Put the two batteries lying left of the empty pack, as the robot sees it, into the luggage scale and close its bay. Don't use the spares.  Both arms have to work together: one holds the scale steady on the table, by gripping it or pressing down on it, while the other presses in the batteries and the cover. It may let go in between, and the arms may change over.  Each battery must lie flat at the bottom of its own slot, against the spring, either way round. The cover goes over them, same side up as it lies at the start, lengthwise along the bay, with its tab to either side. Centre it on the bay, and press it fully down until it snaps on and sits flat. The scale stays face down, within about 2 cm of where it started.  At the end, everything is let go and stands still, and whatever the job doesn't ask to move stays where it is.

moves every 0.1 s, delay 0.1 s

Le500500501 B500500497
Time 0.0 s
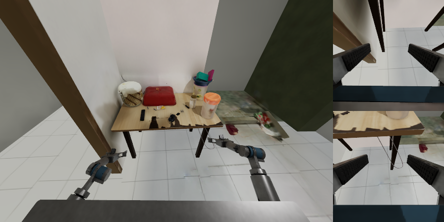C538 R603685399500566575600501499092e605640255 L405706381501571571600500500092e398642239 E500537

R502500500 L503499500499499499500e499500503
R502500500 L502497500497498497500e498500508
R502501500 L500495500495497496500e497499513
L502493499493496496500e497499517
L503492498492495495500e496498519
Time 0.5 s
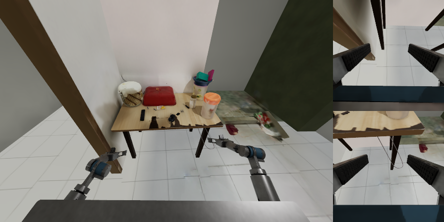C538 R602685399500566575600501499092e605640255 L404706380500575566600496504092e397642243 E500537

L504489496491495494500e495497522
L505487493490495494500e495496524
L507484490489495494500e495495526
L509482487488496494500e494494527
L509478483488496495500e494493528
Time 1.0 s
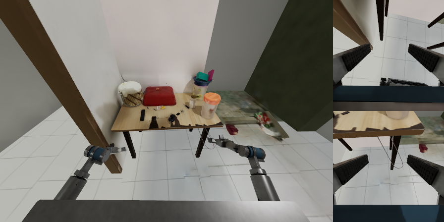C538 R602685399500566575600501499092e605640255 L406699376503586550598486517092e395640255 E500537

L509476479488497496500e494492527
L508474476487498497500e494490528
L506471473487499498500e494489529
L504470471487500498500e494488528
L501470470488500500500e494487526
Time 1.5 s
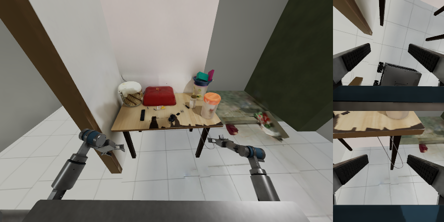C538 R602685399500566575600501499092e605640255 L410685362507596528596485525092e392635270 E500537

L497470470489500501500e495487524
L495471471489501502500e495487522
L493471472490501503500e495487521
L491474475492501503500e496489516
L490478478494501503500e497491513
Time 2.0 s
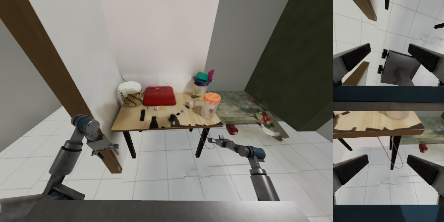C538 R602685399500566575600501499092e605640255 L407670346505600507596494527092e389628282 E500537

L491482482495501503500e497492510
L494487487496501503500e498494509
L496493493498501502500e499496505
L499497497e499499501
hold
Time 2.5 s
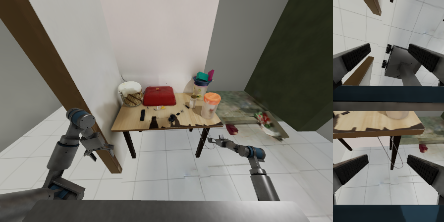C538 R602685399500566575600501499092e605640255 L404662339501600500597499526092e388625287 E500537

hold
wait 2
R492501499e498500500
R469506494499497500500e492502498
R439511486497492499500e484503496
R412512478496490499500e477504494
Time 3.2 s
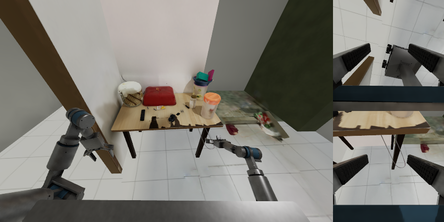C538 R593687398498567574600501502092e602640254 L404662339500600500597500526092e388625287 E500537

R394509470497488499500e473504492
R380504462499486499500e469503489
R372496453500485499500e466502488
R373484447501485499500e465500488
R375473442504485500500e466499488
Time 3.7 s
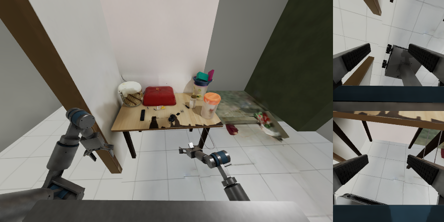C538 R532688378482569570597499526092e587642249 L404662339500600500597500526092e388625287 E500537

R384465440506486502500e468498487
R398460440506488503500e471497488
R413457444506490503500e474496490
R433461453506492503500e479496492
R452469464505494503500e486497493
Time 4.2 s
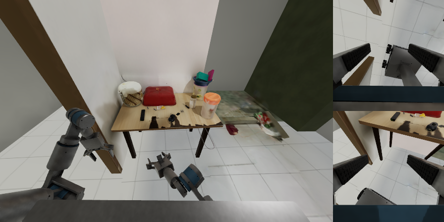C538 R478669348464561570589499546092e572640243 L404662339500600500597500526092e388625287 E500537

R472480479503496502500e492498495
R490493492e497499498
R498499498
hold
hold
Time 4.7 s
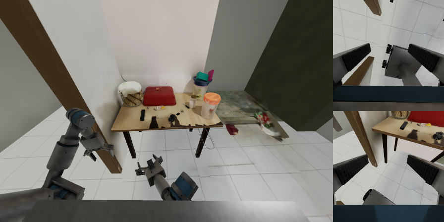C538 R468662340459558571586500551092e568639242 L404662339500600500597500526092e388625287 E500537

hold
B504503496
B509506492
B513508489
B516511487
B516511486
B516512486
B516511485
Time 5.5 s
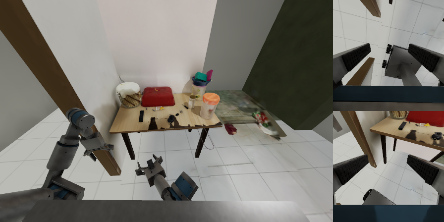C537 R467663340459558571586500550092e567641241 L403663339500600500597500526092e387626287 E500537

B516511485
B516511485
B516512485
B516512486
B517512486
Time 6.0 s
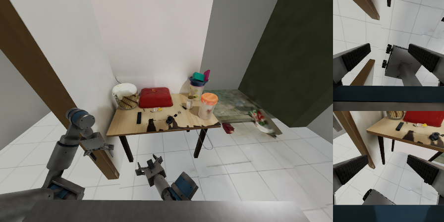C538 R469665340459558571586500550092e569642241 L405665339500600500597500526092e389628287 E500537

B517512485
B517511485
B516511485
B516511485
B516512485
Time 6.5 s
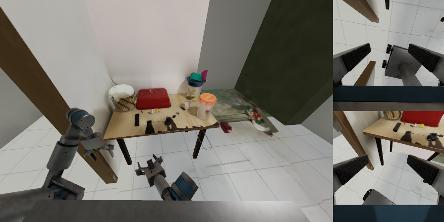C538 R467665337459558570586500551092e568643239 L403665336500600500596500526092e387628284 E500537

B516512485
B516512486
B516512486
B516511486
B516511485
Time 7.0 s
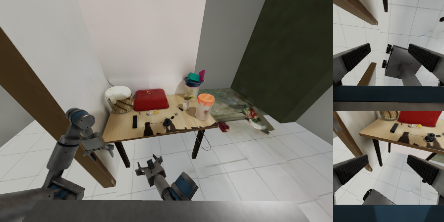C538 R466663339460558572587500549092e564641239 L402663340500600500597500524092e385626288 E500537

B516511485
B516511485
B516512485
B516512486
B517512486
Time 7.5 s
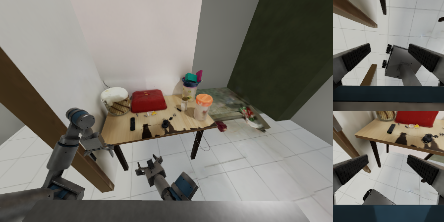C538 R467665337459558570586500551092e567642239 L403665336500600500597500526092e387628284 E500537

B517512486
B517511485
B516511485
B516511485
B516512485
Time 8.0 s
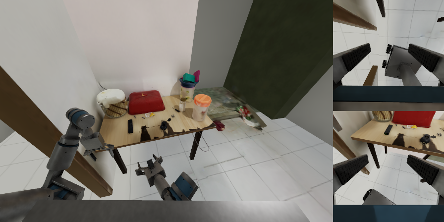C537 R472665339460558571587500549092e571642239 L408665339500600500597500525092e391628287 E500537

B516512485
B516512485
B516512485
B516512486
B516512486
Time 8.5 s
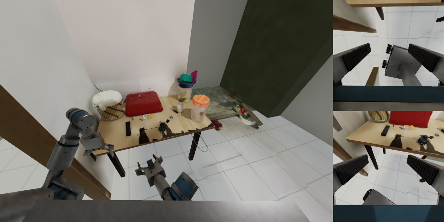C537 R467666339459558571587500550092e567643240 L404666338500600500597500525092e387629286 E500537

B516511485
B516511485
B516511485
B516512485
B516512486
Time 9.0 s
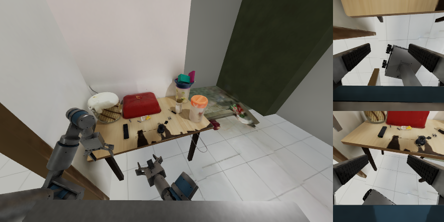C537 R463666340460558571587500550092e563644241 L399666340500600500597500525092e383630288 E500537

B516512486
B516512486
B516512485
B516511485
B516511485
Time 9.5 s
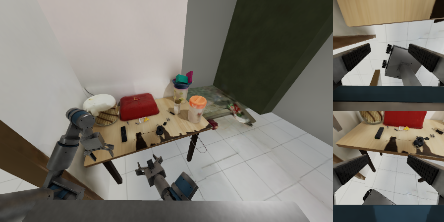C538 R467664339459558571587500550092e568641240 L404664338500600500597500526092e388627286 E500537

B516511485
B516512485
B516512485
B516512485
B516512485
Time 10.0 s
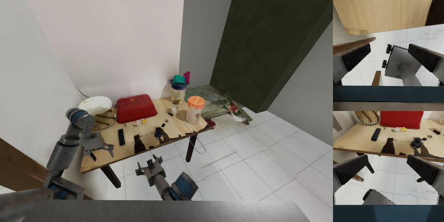C538 R470664340459558571587500550092e570641240 L406664339500600500597500525092e390627287 E500537

B516512486
B516512486
B515512485
B515512485
B515511485
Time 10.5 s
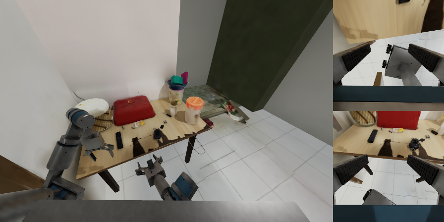C538 R466664339459558571587500550092e566641240 L402664338500600500597500525092e386627286 E500537

B516511485
B516511485
B516512486
B516512486
B516512486
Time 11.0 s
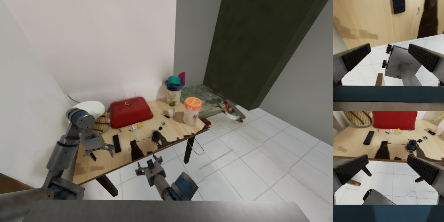C538 R465666337459558571587500550092e565644238 L401666336500600500597500525092e385630284 E500537

B516512485
B516512485
B516512485
B515512485
B515512485
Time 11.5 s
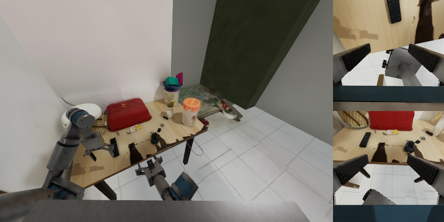C538 R467663340458558570586500551092e569641242 L404663338500600500596500527092e388627286 E500537

B515511485
B516511485
B516511485
B516512486
B516512486
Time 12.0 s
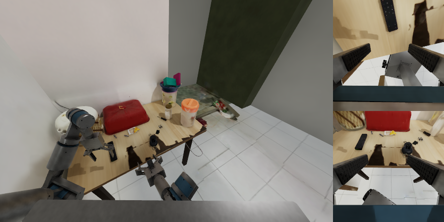C538 R467667339459558571586500550092e567645240 L403667338500600500597500526092e387630286 E500537

B516512486
B515512485
B515512485
B515512485
B516512485
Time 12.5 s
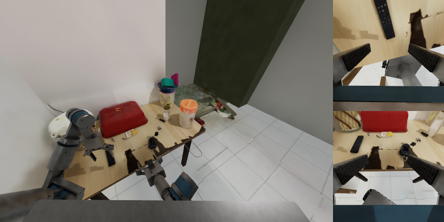C538 R467664340459558570586500551092e568641242 L403664339500600500597500526092e387627287 E500537

B516512485
B516512485
B516512486
B515512486
B515512486
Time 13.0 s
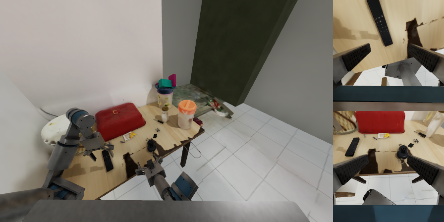C538 R472664336459558571586500550092e572641238 L408664335500600500597500526092e392627283 E500537

B515512485
B515511485
B516511485
B516511485
B516512485
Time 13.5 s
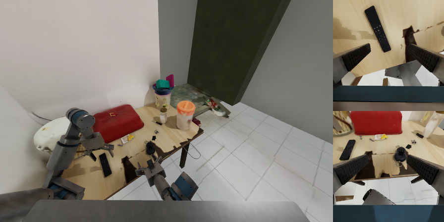C537 R466664340458558570586500551092e568642243 L403664339500600500596500527092e387627287 E500537

B516512485
B516512485
B516512485
B515512485
B515512485
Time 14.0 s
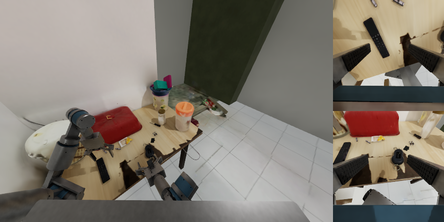C537 R466664339459558570586500551092e567642241 L402664338500600500597500526092e386627286 E500537

B515511486
B515511486
B516511486
B516511485
B516511485
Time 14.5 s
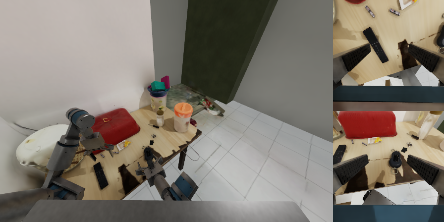C537 R471665338459558571586500550092e571642239 L407665337500600500597500526092e391628285 E500537

B516511485
B516511485
B517511485
B517510485
B517510486
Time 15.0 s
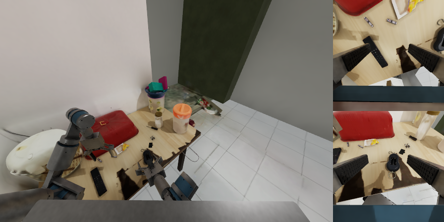C537 R467662341459558570586500551092e568639242 L403662339500600500596500526092e387625287 E500537

B517510486
B517510486
B517510485
B517510485
B513507489
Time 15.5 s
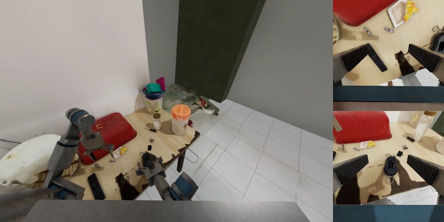C538 R466665338459558571586500550092e567642239 L403665337500600500597500526092e387628284 E500537

B508504493
hold
hold
hold
hold
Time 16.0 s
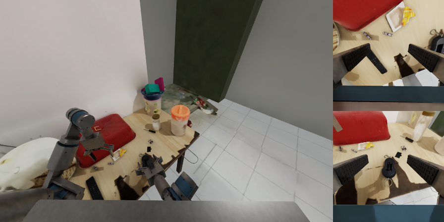C538 R468663340459558571586500551092e569641241 L405663339500600500597500526092e389626287 E500537

hold
R500514503500502500500e501501497
R501544506500505500500e502501493
R501566504500506500500e504502490
R501553499500503500500e502501492
R501524498e501501496
R500504500
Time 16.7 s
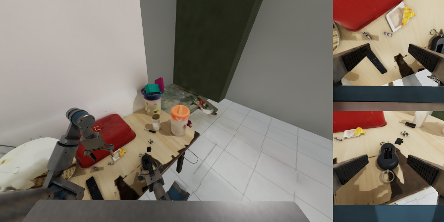C538 R469686341464558573590500544092e570641238 L404663339500600500597500526092e389626286 E500537

hold
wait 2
L498504501500496500500e501502497
L493513503502487501500e504508489
L485522504505477502500e507515479
L476530502506469503500e509519471
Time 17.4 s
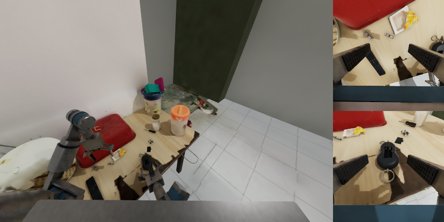C538 R469686341464558573590500544092e570641238 L402666340499600503592500539092e390628283 E500537

L467535498506465505500e510520466
L461533493506465507500e511519464
L459527489506469508500e510516466
L465520487505476507500e508512472
L478513490503485505500e505507482
